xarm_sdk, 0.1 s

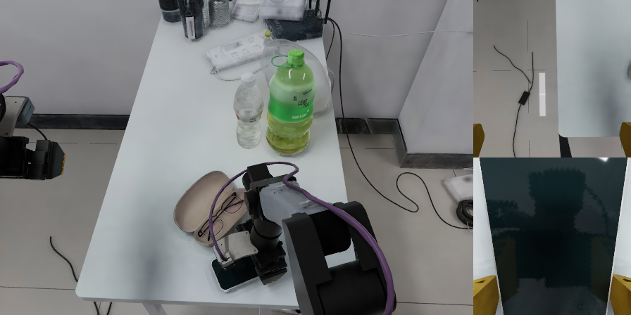R 244 -121 18, -6 16 -98, 90 43 1, 74. L 276 273 302, 47 1 -88, -1 -100 -2, 93. Camera -109 -119 806, 63 5 -78, 5 -100 -3
right.set_servo_cartesian([244.4, -121.4, 17.6, 179.2, -10.0, 115.8])
right.set_gripper_position(677)
left.set_servo_cartesian([276.4, 273.1, 301.8, -179.0, -28.3, -1.1])
left.set_gripper_position(850)

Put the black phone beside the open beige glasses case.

right.set_servo_cartesian([239.6, -124.4, 16.0, 180.3, -9.8, 115.7])
right.set_gripper_position(611)
left.set_servo_cartesian([276.4, 273.0, 301.9, -179.0, -28.3, -1.0])
